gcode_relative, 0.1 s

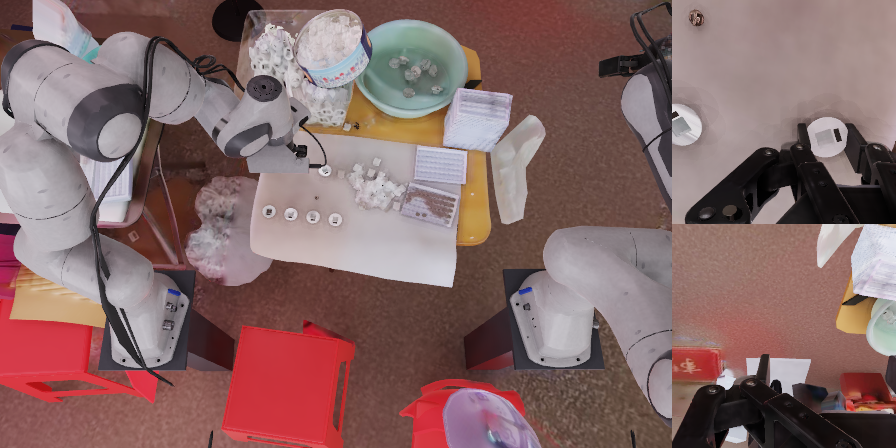R 352 -524 396, 48 2 -88, -3 100 1, 87. L 355 168 18, 1 0 -100, 3 100 1, 32. Camera -265 11 1217, 36 2 -93, 0 -100 -2

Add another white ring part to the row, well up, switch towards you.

T2 G91 G1 X-0.3 Y0.0 Z6.6 A0.0 B0.0 C0.2 S0.0
